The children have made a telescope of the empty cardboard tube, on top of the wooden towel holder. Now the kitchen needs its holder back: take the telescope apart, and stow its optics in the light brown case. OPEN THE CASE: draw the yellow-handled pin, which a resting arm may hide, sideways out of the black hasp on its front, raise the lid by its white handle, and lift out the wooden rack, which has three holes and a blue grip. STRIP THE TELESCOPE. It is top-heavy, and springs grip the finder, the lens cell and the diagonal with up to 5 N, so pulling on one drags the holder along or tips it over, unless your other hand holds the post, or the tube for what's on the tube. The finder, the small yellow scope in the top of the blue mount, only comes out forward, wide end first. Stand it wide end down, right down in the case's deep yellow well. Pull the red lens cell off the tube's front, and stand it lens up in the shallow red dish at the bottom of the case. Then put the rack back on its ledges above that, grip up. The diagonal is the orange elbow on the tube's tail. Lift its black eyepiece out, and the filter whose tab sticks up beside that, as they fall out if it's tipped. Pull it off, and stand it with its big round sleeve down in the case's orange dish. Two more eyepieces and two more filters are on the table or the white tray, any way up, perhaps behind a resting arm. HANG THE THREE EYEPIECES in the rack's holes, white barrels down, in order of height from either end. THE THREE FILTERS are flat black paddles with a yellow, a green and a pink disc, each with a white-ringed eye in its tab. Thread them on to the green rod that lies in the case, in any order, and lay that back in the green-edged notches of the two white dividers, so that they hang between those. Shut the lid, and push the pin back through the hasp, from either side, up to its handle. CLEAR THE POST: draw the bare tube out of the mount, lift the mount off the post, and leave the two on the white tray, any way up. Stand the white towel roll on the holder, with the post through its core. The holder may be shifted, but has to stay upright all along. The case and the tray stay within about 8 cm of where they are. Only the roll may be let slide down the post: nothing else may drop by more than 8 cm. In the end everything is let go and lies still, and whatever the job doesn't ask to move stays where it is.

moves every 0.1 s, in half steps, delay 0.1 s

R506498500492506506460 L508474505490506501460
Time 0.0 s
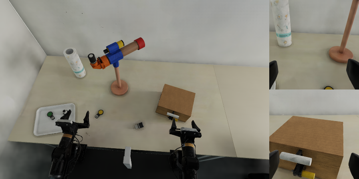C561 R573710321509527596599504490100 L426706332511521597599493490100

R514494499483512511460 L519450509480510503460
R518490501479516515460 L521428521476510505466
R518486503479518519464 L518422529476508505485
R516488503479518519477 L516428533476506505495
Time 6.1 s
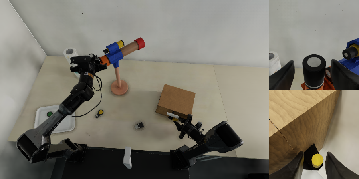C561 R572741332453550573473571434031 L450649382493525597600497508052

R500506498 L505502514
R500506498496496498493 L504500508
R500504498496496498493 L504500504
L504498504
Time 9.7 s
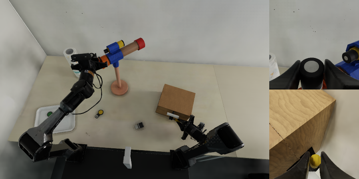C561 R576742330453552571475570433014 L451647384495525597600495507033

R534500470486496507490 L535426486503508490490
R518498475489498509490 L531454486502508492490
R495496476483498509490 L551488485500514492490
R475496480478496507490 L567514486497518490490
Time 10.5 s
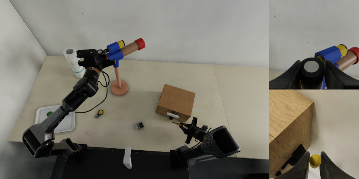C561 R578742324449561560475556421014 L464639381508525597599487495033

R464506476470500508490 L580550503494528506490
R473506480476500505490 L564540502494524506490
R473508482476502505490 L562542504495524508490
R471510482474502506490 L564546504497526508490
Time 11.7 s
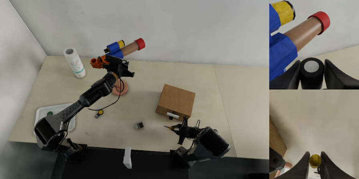C561 R565745318445576534470520407014 L491663385536536586593499462033

R471512484468508502490 L566556498500528504490
R479510487476508501490 L550544497500522502490
R485518489480508501490 L548544495500522502490
R487526489484506499490 L552548493500524502490
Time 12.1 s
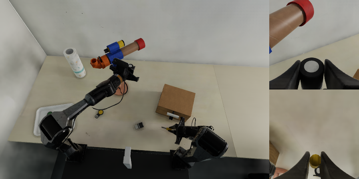C561 R561746317445579526468508406014 L499673385545538581587502451033

R485534489482506499490 L560558492500528502490
R490526493484506501490 L544544493500522500490
R496522494490506503490 L541546489498522498490
R498520496494506502490 L543550487498522496490
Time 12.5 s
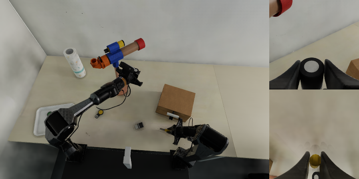C561 R559750316446582521467502406014 L507682385553541575580504441033

R498522496496504502490 L551560485498526498490
R498516496 L539546488500520498490
R500510496 L537546484500522496490
R500506496 L541550479500524496490
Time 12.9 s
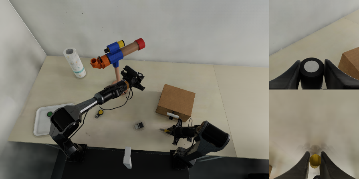C561 R559753316446582521466502406014 L513692383561542567573503432033

R498504494 L547560475500528496490
R498504496 L535546480500520496490
R498504496 L531546476498520494490
R498504496 L532548472498522492490
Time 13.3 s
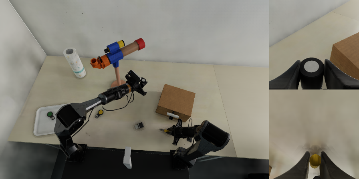C561 R559753316446582521466501406014 L519702380568544559564503424033

L538558468497526490490
L528542474500520492490
L524544472499520490490
L524548468499520486490
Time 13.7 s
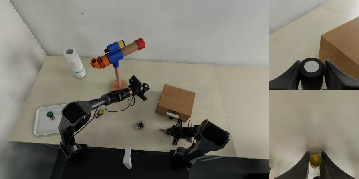C561 R559753315446581520465500406014 L524712376575544549555500417033

L528558462497524484490
L520542471497516488490
L511542477503512484490
L507546482511510479490
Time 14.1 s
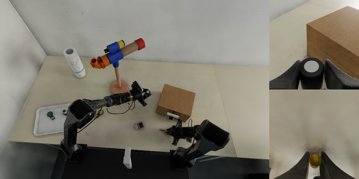C561 R559753315446581520465500406014 L527723371582541540546496411033

L503552482513510477490
L501538488511506481490
L496526498511500483490
L494516506511496485490
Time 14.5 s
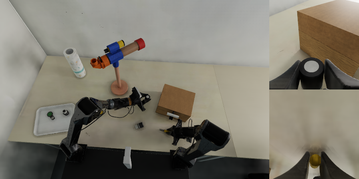C561 R559753315446581520465500406014 L527734368587533537540497409033

L493514508511494487490
L493514508509494491490
L493510508507496492490
L494504506505496492490
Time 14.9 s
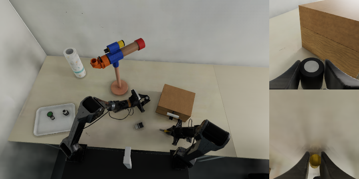C561 R559753315446581520465500406014 L527739369587529540542499409033

L496500504503498492490
L496500504504498494490
L496502502502498494490
L498502504502498494490
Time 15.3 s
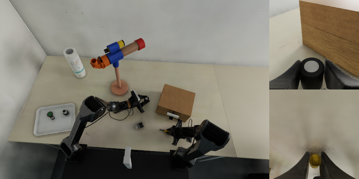C561 R559753315446581520465500406014 L526741369587528540542500409033

L498496504502498494490
L498490504504498494490
L498490504502498494490
L498490504502496494490
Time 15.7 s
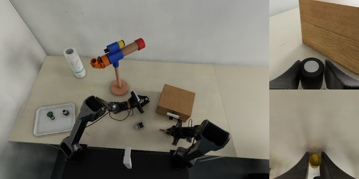C561 R559753315446581520465500406014 L526742369588527540542500409033

L498490504502496496490
L498490504
L498492502
L500492500
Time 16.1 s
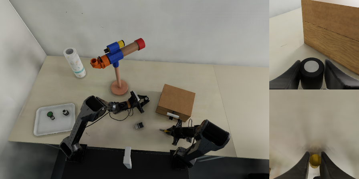C561 R559753315446581520465500406014 L526742369587526541543500410033

L500494500
hold
hold
R500500500500500500519 L500498500500500498518
R500500500500500500519 L500498500500500498518
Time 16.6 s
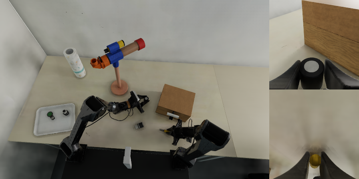C561 R559753315446581520465500406016 L526742370587525542543500410034

R500500500500500500513 L500498500500500500514
hold
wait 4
R518474495 L475496488
R533450490 L448490475
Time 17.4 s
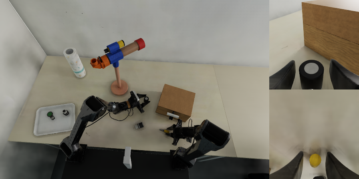C561 R559753315446581520465500406031 L526741369587525542543500410049

R548436501512502493500 L429484484498492500500
R557432513521502489500 L424478497500486498500
R547446515523500489500 L442478506500486496500
R545446519527500484505 L443480526500474496500
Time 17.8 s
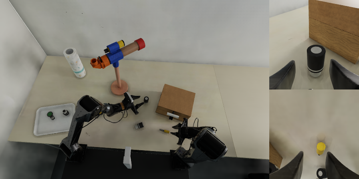C561 R566744316449582527463508407031 L514740367585528546548498412049

R548442523533500478505 L438484540498464496500
R537456518525498482500 L454486535498472496500
R529454516527500478500 L448490537498470496500
R523448519528502474500 L438492538496466496500
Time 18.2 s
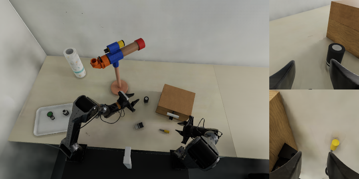C561 R572737319457581540463525410035 L506738371576528558562496421049

R517456515523500481500 L448494529496472498500
R505456516525502480500 L440494528496468498500
R499452518529504478500 L432496528494464500500
R497460516525504482500 L441500524496470500500
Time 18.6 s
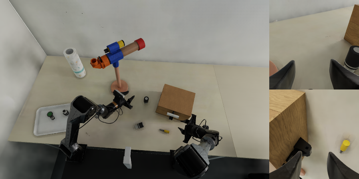C561 R575731321468580551467541415035 L496737376565529570574494433049

R489460517525504482500 L435502522494468500500
R481456517529504480500 L425504521494466500500
R483462513525504484500 L437502516494472500500
R487470511521504487500 L431504512494470502500
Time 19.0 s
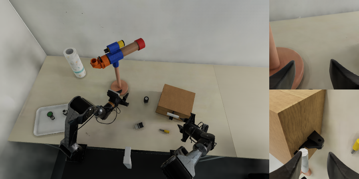C561 R573724323477574563471557423035 L485737380551532580585492449049

R489472511519504489500 L423506511492466502500
R493478508515504491500 L432506508492470502500
R498484506512504495500 L426508505492468500500
R502490506506502496500 L420508501492466500500
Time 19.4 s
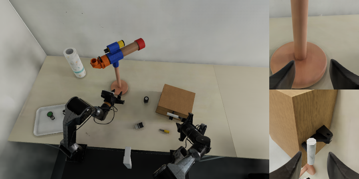C561 R570721325482569570473566429035 L474738381536535587593491465049

R502492504 L430506498494472500500
R506492504 L426506495492470502500
R506492504 L421508491492468502500
R506494502 L429508490492470502500
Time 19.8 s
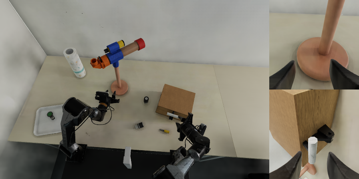C561 R570721325482568571474566430035 L462738381520538590598490482049

R504494502 L425510487492468500500
R502496502 L421510481492466500500
R502496502 L427508480492470500500
R502498502 L424508477492470502500
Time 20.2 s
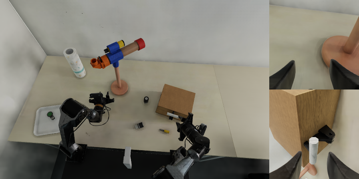C561 R570720325483568572474567431035 L450739378503542591599490501049

L422508473490468503500
L428510472492470502500
L428510468490468501500
L426510463490468501500
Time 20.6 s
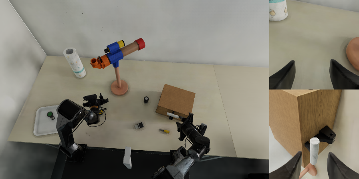C561 R570720325483567572474567431035 L438740374487545588598491519049

L430510464492470500500
L429510458492470500500
L429510452492468500500
L433508454492470500500
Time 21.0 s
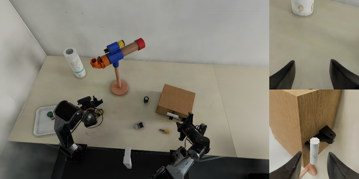C561 R570720325483567572474567431035 L426741368472549583593492536049

L433508450490468501500
L433510446490466501500
L439510448490470501500
L438510442490468501500
